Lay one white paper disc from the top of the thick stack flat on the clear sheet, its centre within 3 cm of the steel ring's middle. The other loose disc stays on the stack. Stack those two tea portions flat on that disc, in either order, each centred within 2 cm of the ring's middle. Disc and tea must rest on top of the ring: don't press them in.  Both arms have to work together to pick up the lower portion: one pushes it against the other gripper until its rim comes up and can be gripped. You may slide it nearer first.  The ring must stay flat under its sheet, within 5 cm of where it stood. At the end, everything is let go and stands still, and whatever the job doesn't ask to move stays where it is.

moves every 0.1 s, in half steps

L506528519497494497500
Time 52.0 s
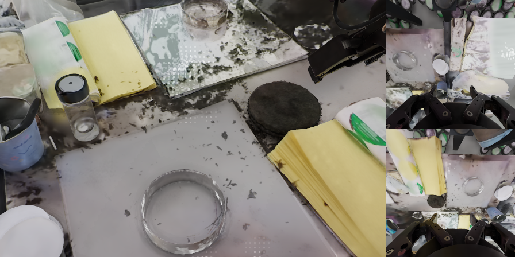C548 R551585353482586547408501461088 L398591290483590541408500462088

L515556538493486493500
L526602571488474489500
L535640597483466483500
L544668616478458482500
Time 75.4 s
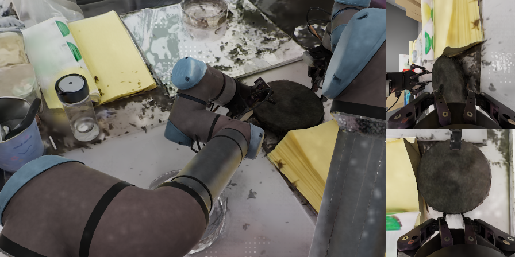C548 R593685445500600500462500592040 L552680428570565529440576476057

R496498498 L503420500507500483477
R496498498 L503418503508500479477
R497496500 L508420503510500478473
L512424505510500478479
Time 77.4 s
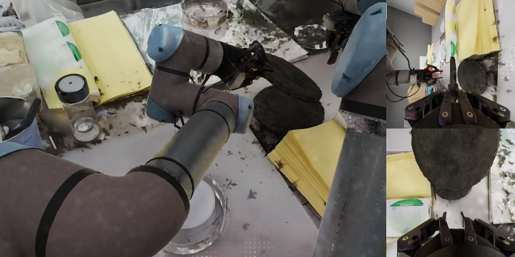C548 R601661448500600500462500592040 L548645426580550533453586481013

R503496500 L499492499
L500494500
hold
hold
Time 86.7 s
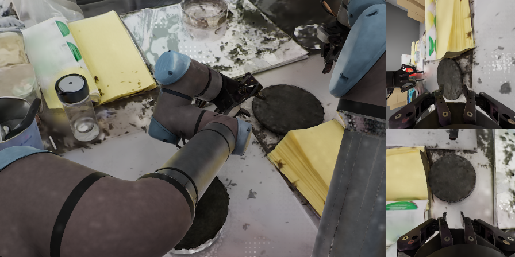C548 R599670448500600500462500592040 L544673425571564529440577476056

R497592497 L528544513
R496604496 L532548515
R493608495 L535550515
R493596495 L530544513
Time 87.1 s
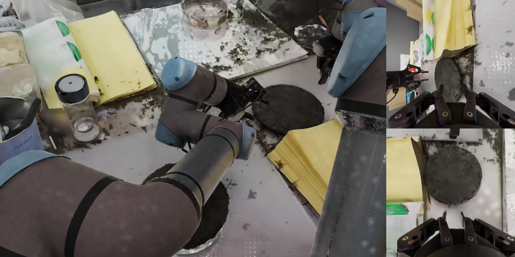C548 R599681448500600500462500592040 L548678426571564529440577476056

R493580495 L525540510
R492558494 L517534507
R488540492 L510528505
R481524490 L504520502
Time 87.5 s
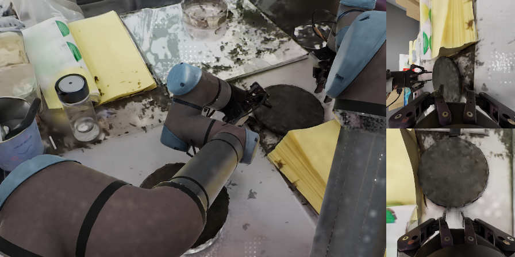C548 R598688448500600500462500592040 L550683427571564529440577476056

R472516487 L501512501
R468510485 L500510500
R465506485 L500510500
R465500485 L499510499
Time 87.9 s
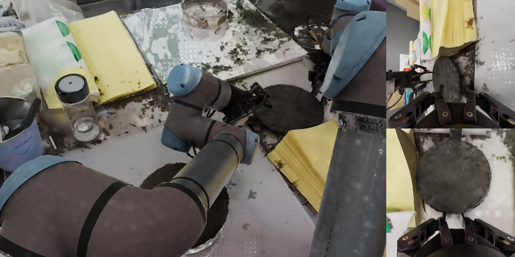C548 R594690446500600500462500592040 L550683428571564529441577476056

R467500484 L499510499
R471500486 L499510499
R472500487 L499510499
R479500492 L496498496
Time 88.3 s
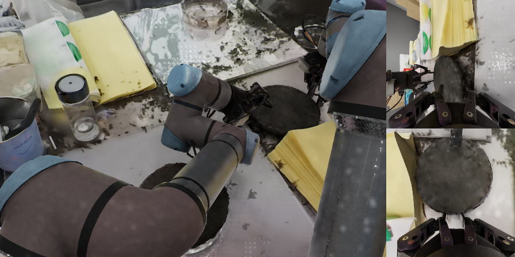C548 R591690445500600500462500592040 L550683428571564529441577476056

R488500495 L493488495
R492500497 L492470494502500496488
R496500498 L493450495503500492488
L496432498506500486478
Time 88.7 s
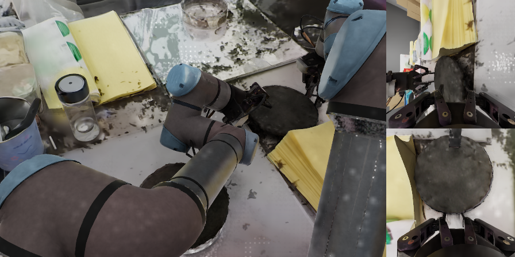C548 R590690444500600500462500592040 L550681427572563529441577476053

L500420503510500481478
L505420503510500478474
L510424505510500478479
L511432506508500479476
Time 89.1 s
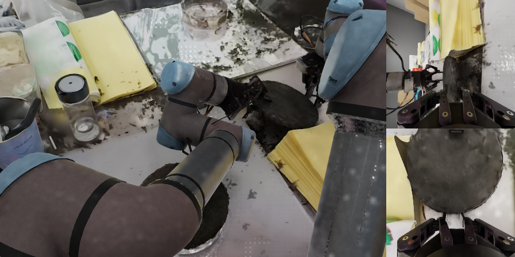C548 R590690444500600500462500592040 L550673427577556532448583479031

L512442508507500483480
L508454506505500488473
L504472504503500492477
R515478505 L490454498502500496482
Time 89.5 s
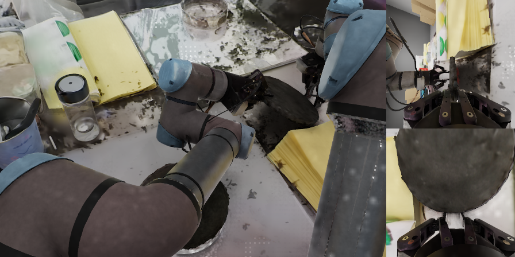C548 R590690444500600500462500592040 L552667428580551533453586481014

R530454513 L479430495501500499486
R539412516 L468394488501500499488
R546376518 L460364485501500499488
R540358515 L460366485500502500488
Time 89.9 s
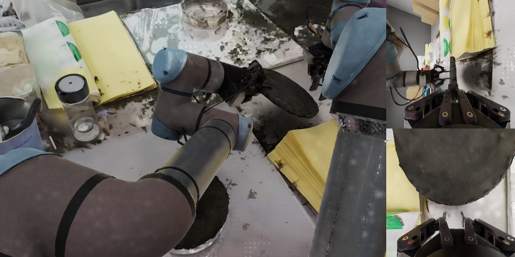C548 R593681446500600500462500592040 L549657427580550533453586481013

R536350513 L463376485
R528366510 L471408488
R522384507 L481438493
R515420505 L488462495
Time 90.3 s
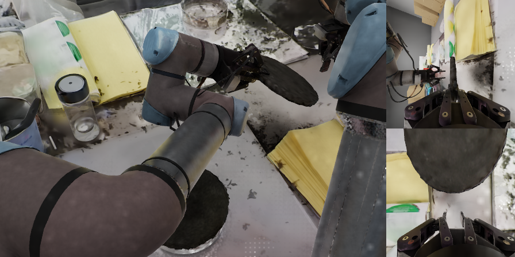C548 R597665447500600500462500592040 L545646425580551532453586481013

R511448503 L493478498
R507472502 L496486498
R506484500 L496490498
R506492500 L497492500
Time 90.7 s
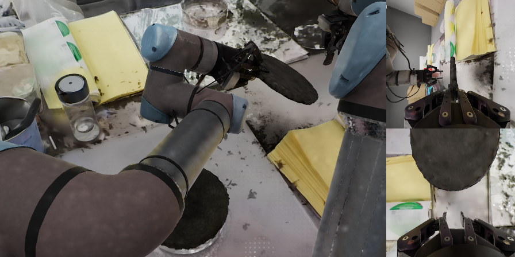C548 R597661447500600500462500592040 L545644425580551532453586481013

R503496500 L497494500
R503498500
hold
hold
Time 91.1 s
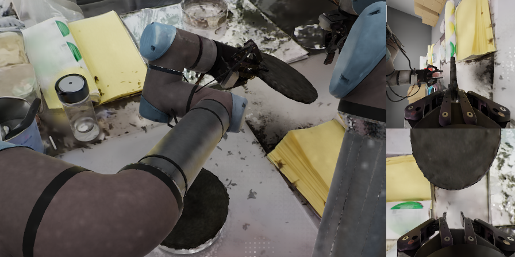C548 R598660447500600500462500592040 L544643425580551532453586481013

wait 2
L483500472500494500490
L464498444500490500490
L432492400501482499490
L409488364501478499490
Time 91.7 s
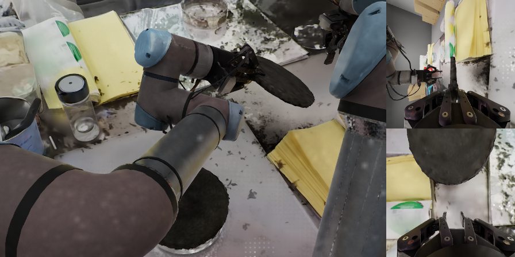C548 R598660447500600500462500592040 L540643419579551535454586479013

L392486336500474500490
L380484320500470500490
L372484311500468500490
L369484308500468500490
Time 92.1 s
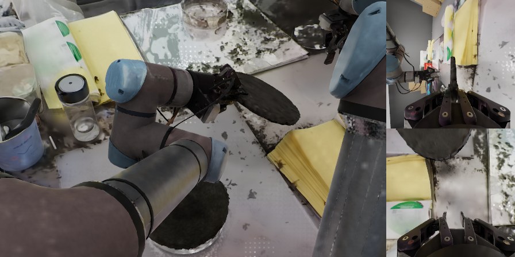C548 R598660447500600500462500592040 L527641399574551544457586474013

L370486305500468500490
L370486305500468500490
L370486305500468500490
L370486305500468500490
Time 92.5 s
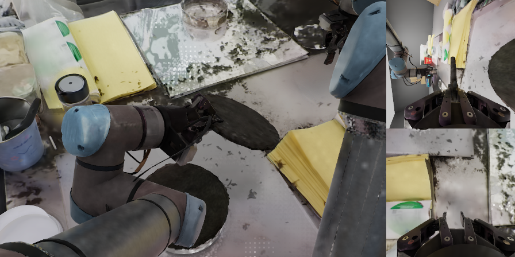C548 R598660447500600500462500592040 L511640376567551554460586469013

L375488314500470500490
L380490323501472499490
L394506348501478499490
L407518371501484499490
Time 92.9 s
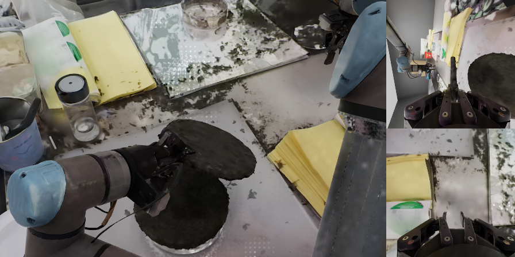C548 R598660447500600500462500592040 L498638357561550561464586465013

L420536395500490500490
L426550411500494500490
L444554434
L460556452
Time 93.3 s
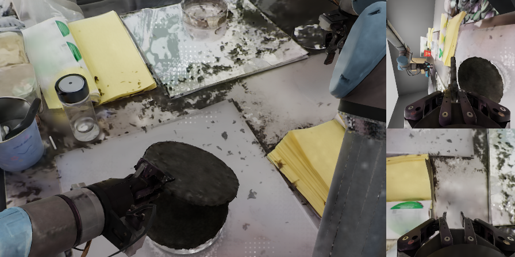C548 R598660447500600500462500592040 L488643344559550563466587463013

L471550467
L479546476
L484538482500500500514
L488532487500500500509
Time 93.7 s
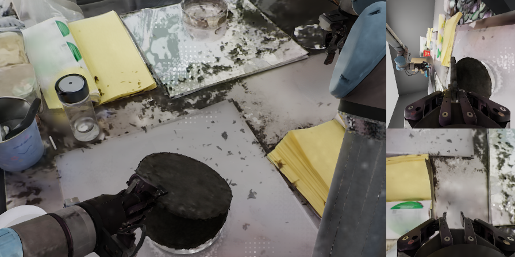C548 R598660447500600500462500592040 L485648340559550564466587464013

L489536488499500501521
L491538490499500501521
L489546488499500501527
L488554487500500500518
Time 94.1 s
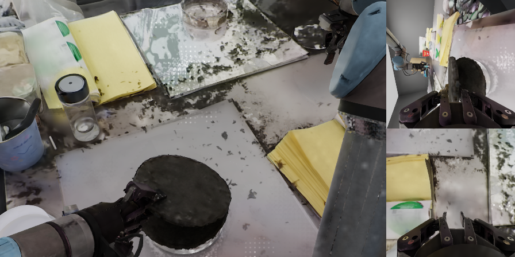C548 R598660447500600500462500592040 L483652339559550564466587464031

L485558486500500500516
L485560486500500500511
L487558488500500500506
L489554488
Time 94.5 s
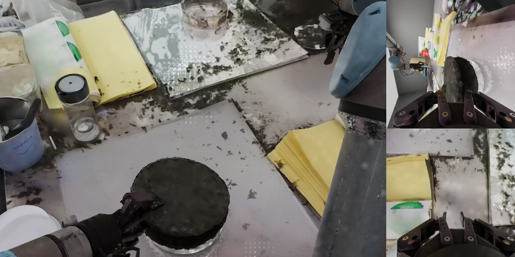C548 R598660447500600500462500592040 L482659337559550564466587464044

L483540481
L475528472
L465510461
L457494455
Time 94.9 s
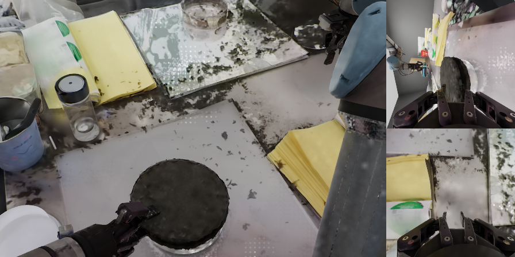C548 R598660447500600500462500592040 L480662335559550564466587464044

L456474454
L457454455
L467446463
L473442470
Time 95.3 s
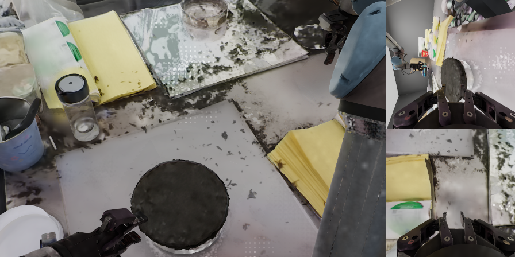C548 R598660447500600500462500592040 L474658329559550564466587464044

L483456481
L489472488
L493486493
L496494496
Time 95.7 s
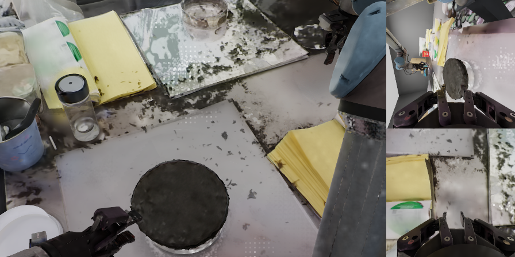C548 R598660447500600500462500592040 L473653327559550564466587464044

hold
hold
hold
hold
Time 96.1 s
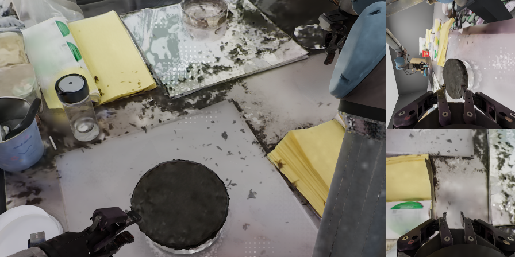C548 R598660447500600500462500592040 L472653327559550564466587464044

hold
R500482500500500500517 L492486491500500500516
R500464500500500500517 L484472482500500500516
R500444500500500500536 L475456472500500500533
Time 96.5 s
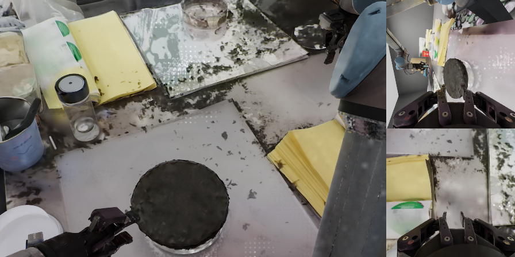C548 R598659447500600500462500592045 L472652326559550564466587464049

R500428500500500500536 L468446467500500500533
R500426500500500500538 L468446467500500500535
R500432500500500500531 L471450467500500500527
R500448500500500500521 L479464476500500500519
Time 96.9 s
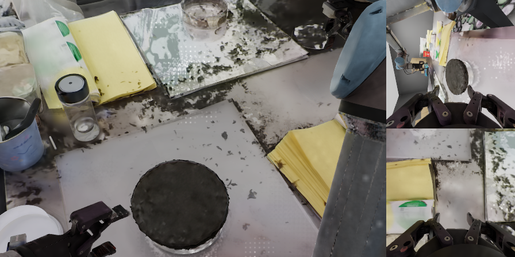C548 R598651447500600499462500592080 L468646322559550564466587464081

R500464500500500500512 L485476484500500500510
R500478500500500500505 L492486491
R500488500 L496494496
R500492500
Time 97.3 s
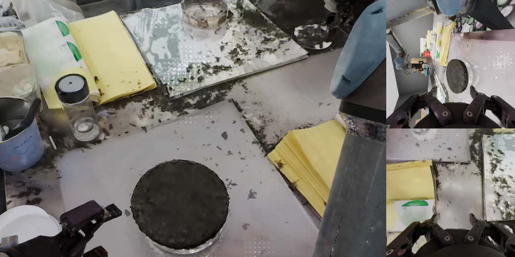C548 R598649447500600499462501592088 L466643321559550563466587464088

R500494500
R500496500
hold
hold
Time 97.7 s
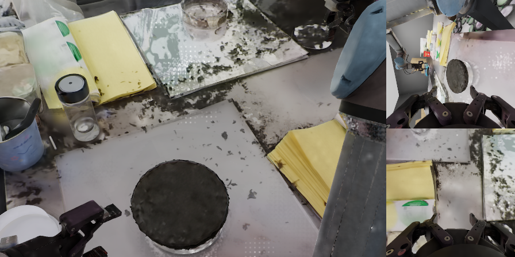C548 R598648447500600499462501592088 L466643321559550564466587464088

hold
hold
hold
hold
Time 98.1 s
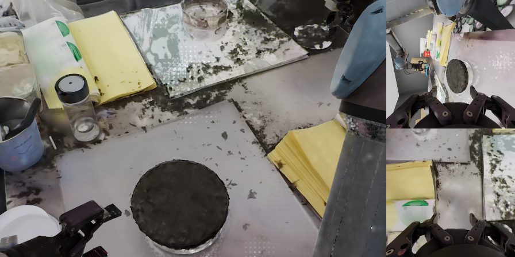C548 R598648447500600499462500592088 L466643321559550564466587464088

hold
hold
hold
hold
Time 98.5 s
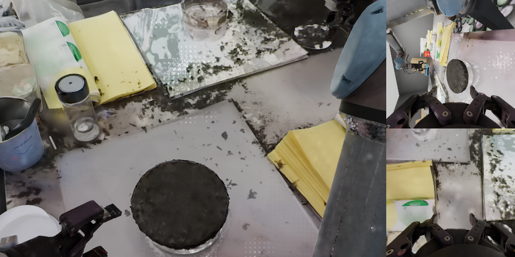C548 R598648447500600500462500592088 L466643321559550564466587464088

hold
hold
hold
hold
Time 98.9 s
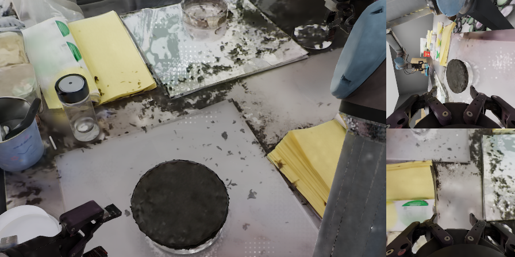C548 R598648447500600499462500592088 L466643321559550564466587464088

done
